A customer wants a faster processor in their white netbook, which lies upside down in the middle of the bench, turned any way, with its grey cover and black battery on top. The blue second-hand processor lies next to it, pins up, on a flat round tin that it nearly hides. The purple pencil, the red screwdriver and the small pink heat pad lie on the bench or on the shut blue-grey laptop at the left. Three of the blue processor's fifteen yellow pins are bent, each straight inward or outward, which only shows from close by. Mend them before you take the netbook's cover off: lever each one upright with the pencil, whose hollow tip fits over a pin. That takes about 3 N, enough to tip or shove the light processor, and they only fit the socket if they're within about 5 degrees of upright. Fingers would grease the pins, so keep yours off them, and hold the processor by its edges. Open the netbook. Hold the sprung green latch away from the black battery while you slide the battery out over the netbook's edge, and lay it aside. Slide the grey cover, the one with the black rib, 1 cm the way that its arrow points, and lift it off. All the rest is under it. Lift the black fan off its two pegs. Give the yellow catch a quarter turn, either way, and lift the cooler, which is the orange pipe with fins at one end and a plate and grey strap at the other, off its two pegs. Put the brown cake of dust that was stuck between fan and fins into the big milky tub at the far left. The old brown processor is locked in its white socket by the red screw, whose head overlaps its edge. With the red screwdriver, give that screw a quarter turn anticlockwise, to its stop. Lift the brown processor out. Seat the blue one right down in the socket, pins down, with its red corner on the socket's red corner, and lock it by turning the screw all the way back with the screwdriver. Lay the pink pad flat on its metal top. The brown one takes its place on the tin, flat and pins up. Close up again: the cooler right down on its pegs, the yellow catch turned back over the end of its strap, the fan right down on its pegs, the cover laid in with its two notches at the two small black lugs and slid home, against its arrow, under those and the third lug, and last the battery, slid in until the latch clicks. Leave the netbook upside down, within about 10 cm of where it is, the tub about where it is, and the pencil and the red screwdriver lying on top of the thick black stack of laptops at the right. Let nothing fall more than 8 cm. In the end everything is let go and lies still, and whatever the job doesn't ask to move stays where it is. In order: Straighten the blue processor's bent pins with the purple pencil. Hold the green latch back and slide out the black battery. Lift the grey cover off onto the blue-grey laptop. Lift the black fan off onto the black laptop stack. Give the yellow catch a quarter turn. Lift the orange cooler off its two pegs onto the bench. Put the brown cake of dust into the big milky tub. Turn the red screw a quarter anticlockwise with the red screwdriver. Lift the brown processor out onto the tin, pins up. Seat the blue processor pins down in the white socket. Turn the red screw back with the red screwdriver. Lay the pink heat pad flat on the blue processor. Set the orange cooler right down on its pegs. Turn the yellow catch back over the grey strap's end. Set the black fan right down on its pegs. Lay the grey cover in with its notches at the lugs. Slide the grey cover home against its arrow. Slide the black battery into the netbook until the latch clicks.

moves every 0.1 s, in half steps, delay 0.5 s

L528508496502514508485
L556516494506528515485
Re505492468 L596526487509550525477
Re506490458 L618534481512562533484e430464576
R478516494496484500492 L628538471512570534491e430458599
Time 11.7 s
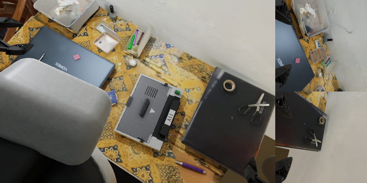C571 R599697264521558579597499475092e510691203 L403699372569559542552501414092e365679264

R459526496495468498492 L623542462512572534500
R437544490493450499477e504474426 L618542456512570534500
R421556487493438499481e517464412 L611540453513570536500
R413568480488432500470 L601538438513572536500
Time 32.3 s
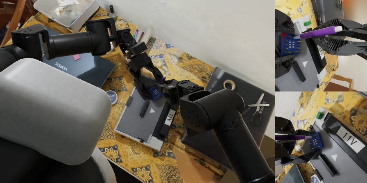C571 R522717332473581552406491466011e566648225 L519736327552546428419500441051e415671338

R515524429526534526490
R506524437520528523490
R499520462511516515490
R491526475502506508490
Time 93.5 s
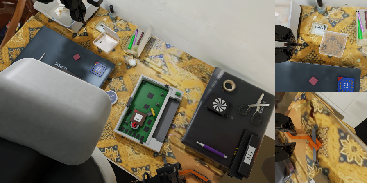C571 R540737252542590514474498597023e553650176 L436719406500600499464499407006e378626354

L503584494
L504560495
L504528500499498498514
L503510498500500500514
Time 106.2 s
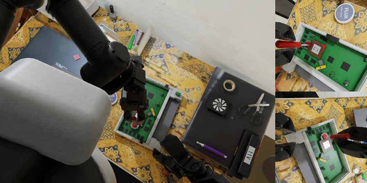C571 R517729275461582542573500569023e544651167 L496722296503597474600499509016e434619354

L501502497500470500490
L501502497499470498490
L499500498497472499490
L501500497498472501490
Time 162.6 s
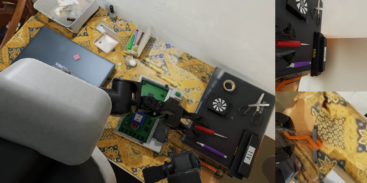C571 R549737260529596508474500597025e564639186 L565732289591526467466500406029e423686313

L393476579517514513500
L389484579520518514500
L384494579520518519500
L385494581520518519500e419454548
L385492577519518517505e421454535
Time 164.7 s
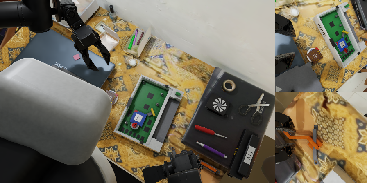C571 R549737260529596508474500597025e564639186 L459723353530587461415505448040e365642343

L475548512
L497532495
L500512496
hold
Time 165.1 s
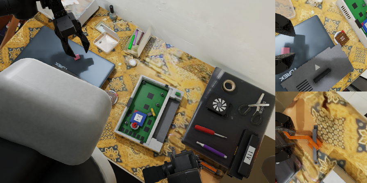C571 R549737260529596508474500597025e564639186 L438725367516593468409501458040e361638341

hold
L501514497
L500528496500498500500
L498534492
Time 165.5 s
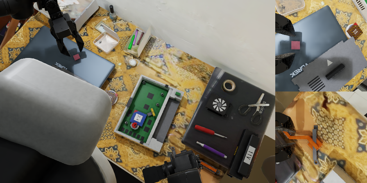C571 R549737260529596508474500597025e564639186 L434731369514594469409500458040e361640341

L497530495
L498518497500500500470
L499508498500500500470
L499504498500500500477
L499502498500500500489
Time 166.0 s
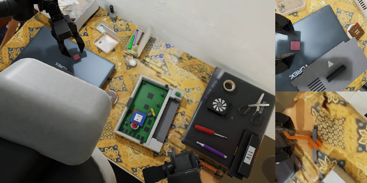C571 R549737260529596508474500597025e564639186 L434735369515594469410500457040e361641341

L499502498500500500489
L499502498498500501489
hold
hold
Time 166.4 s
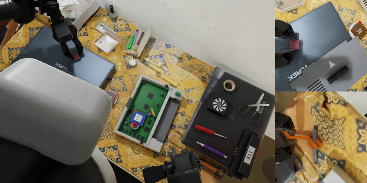C571 R549737260529596508474500597025e564639186 L434737368515594469410500457022e362642341

hold
hold
hold
L504474495
L508448491
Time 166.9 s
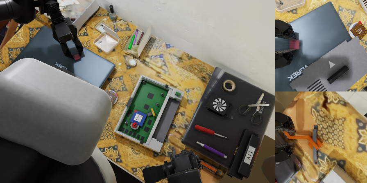C571 R549737260529596508474500597025e564639186 L434737368515594469410500457022e362642341

L545440461502514499490
L575448434503526498490
L604470407500536496490
L607488401501540497490
L610496394501542497490e578580509
L612494393498544497490e593578505
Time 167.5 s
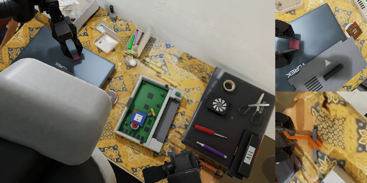C571 R549737260529596508474500597025e564639186 L436730365512594468409498459022e363642342

L613494395497542495490
L609494397498542497490
L607496396499542498490
L608498398499542498490
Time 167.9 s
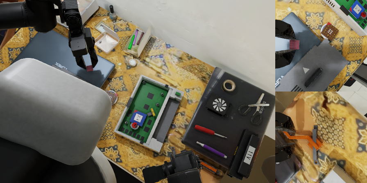C571 R549737260529596508474500597025e564639186 L459727343502594466401498489022e376652344

L606500399499540498490e636510497
L605500401499540498490e640496492
L577528429502528499490
L549556452500514500490
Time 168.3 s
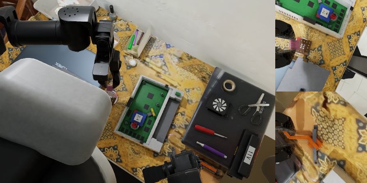C571 R549737260529596508474500597025e564639186 L478727325494594466401499515022e396662344

L517556481
L503538494e513486507
L500518500e505482513
L498506508
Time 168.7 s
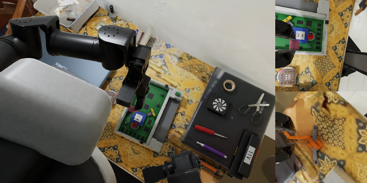C571 R549737260529596508474500597025e564639186 L498730305487594468409501541022e420665341

hold
hold
hold
hold
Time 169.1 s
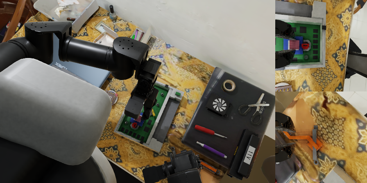C571 R549737260529596508474500597025e564639186 L500737303485594468409500542022e425665340

L502504503
L504512502502498499490
L503514501
L501510497e507488508
L500506496500500500515e506484510
L499500503501500502515
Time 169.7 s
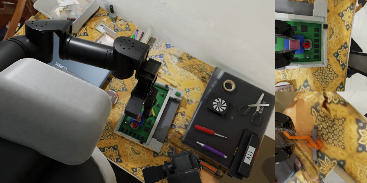C571 R549737260529596508474500597025e564639186 L500738304486594468409500542022e426664340

L498500501500500500511
L500500500500500500505
hold
hold
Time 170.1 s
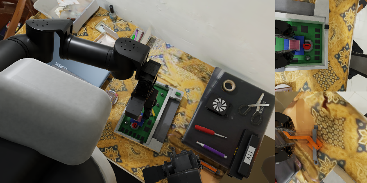C571 R549737260529596508474500597025e564639186 L500740304486594468409500541028e426664341

hold
R500514500
R498528501
R498532497
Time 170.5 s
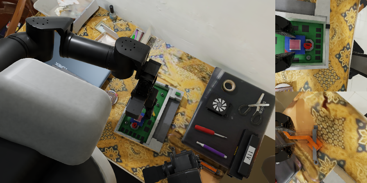C571 R549737260529596508474500597025e564639186 L500740304486594468409500541035e427663342

R498528497
R499518498497500499475
R500508500498500501475
R500502500500500500483
R500502500500500500491
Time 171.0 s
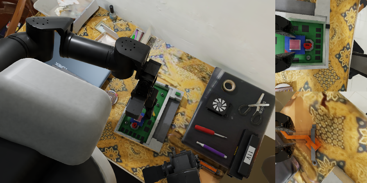C571 R548741260529595508474500597025e564641187 L500740304486594468409500541036e427663342

R500502500500500500491
R500502500500500500491
R492482493
R482460489
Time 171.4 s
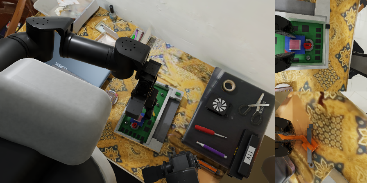C571 R548743260529596507474500597009e563642187 L500740304486594468409500541036e427663342

R480426497
R483400507
R474394540502482499491 Le505486509
R461404561500462500491 Le506484510
R452442582501444502491 L498474505
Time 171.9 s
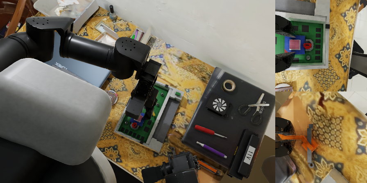C571 R546737258528596506474501597010e564639186 L500740304486594468409500541036e427662342

R448476591503434501491 L495448503
R446492592501432502491 L464434518501484497500
R444494592501432502491 L433432531501468497500
R447494594500432500491e504540597 L396460543500448500500
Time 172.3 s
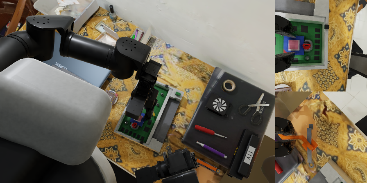C571 R540721262526596508462503592010e565637188 L500739303486594468409500541036e426661343

R446494591498430501491e499536608 L381484542500434500500
R445494593499432503491 L369496544500428500500
R445492593499432503491 L370496546500428500500
R444494592498432501491 L370496546498428501495
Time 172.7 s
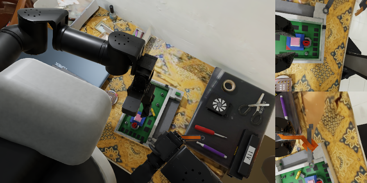C571 R527719279517597518421502562010e567642202 L493728307490594467405500530036e414657346

R443496590498430501491 L369496549501428502495
R445516586498438501491 L369496549502428503494
R451536583499448498491 L369496549502428503500
R469554550499474498491 L374498550502434503500
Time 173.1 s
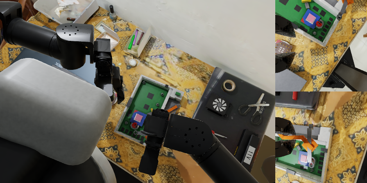C571 R512718298502598522400501507010e565647228 L466726317510594466404500473035e377647345

R486560524 L379498550502438503500
R497548502 L422518533502462503500
R495526498 L458536515503484505500e502480499
R498510501 L488526500e508498509
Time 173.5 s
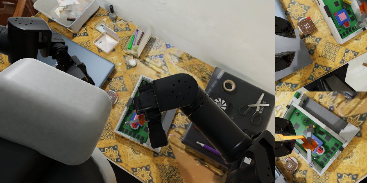C571 R501723314493598520406500466009e559648248 L442725326526593475430500428030e353627336

L495510498
hold
hold
hold
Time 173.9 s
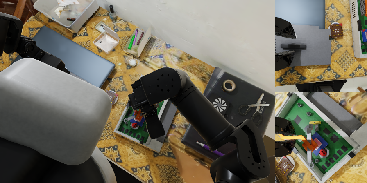C571 R500731316493598519406500465010e555652253 L429728332530594483449500414030e346612330

hold
hold
hold
hold
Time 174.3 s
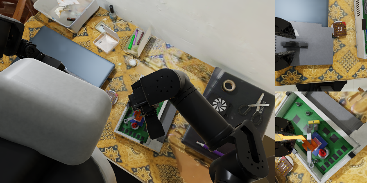C571 R500732316493598519406500465010e555653252 L429729331529594483450500414030e347612331

R502506499
R502512499501498502491
R502516499
R502518499
R499520498
R499520498
R499522498e500498500
R499524498e501498502
R500514500
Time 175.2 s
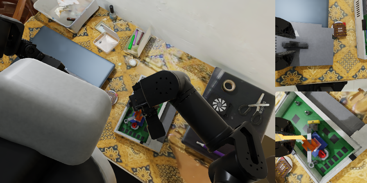C571 R500735316492598520407500464010e554654252 L429729331529594483449500414030e347612331

R500506500
R500504500
R502504499
R502504499
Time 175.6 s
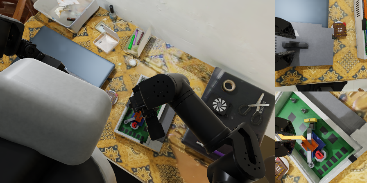C571 R500739316491598520407499464010e554654252 L429729332529594483449500414030e347612331

R500504500
R500504500
R502504499
R502504499
R500504500
R500504500
R502504499
R502504499
R500502500500500500517
R500500500500500500517
R500494500500500500514
R500486500500500500506
R510458497
R519432494
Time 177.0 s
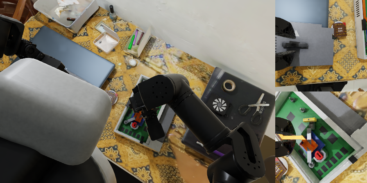C571 R500739316491598520407499464011e554654252 L429729332529594483449500414030e347612331

R560446480501500497495
R594472463500500496494
R575508469
R531528489
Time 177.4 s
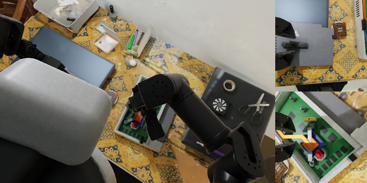C571 R499736315491598519407498464025e556652250 L429729332529594483449500414030e347612331

R502524492e504500491
R502508495e507492496
R504498500
hold
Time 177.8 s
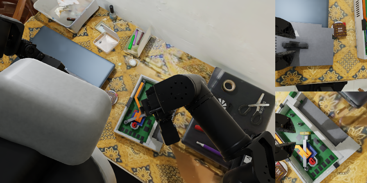C571 R514731310493598519407500464020e561648245 L429729332529594483449500414030e347612331

hold
hold
R502514499
R502530499502500499500
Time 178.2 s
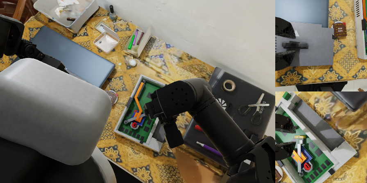C571 R514733309492598519407500464020e562648243 L429729332529594483449500414030e347612331

R498534497
R497532495
R498518497500502500480
R497508495498502501480
R498504497498484501488e506480510
R502504499500468500493e509470516
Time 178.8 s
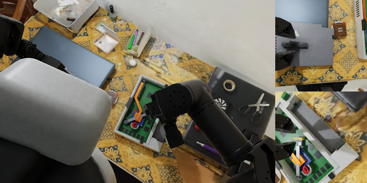C571 R514737309493598520407501464020e562649242 L429729332529594483449500414030e347612331

R502502499499456498493
R502502499499448498493
R502502499501448497493
R502502499501450497493
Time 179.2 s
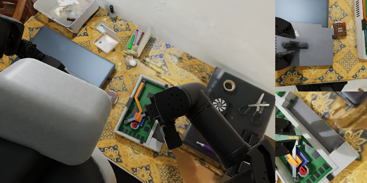C571 R514739309491598519408500460008e562649243 L429729332529594483449500414030e347612331

R502504499501450497493
R502504499502450499493
R502504499500450500493
R503504498499450498493
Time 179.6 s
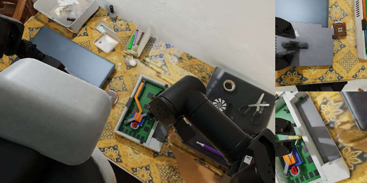C571 R514739309485598515427499431008e563641246 L429729332529594483449500414030e347612331

R503504498501450497493
R503504498501450497493
R503504498499450498493
R503504498499448498493
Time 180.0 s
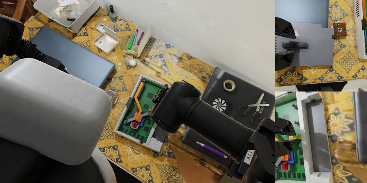C571 R514739309480598508461499408008e565630249 L429729332529594483449500414030e347612331

R503504498499446498493
R503504498499446498493
R504504500499458498493
R504504500500470500493e485476527
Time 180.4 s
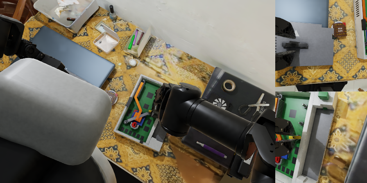C571 R513739309479598500498500400008e564624252 L429729332529594483449500414030e347612331

R503502498500486500493e488480519
R504502500
R502504499
R502504499
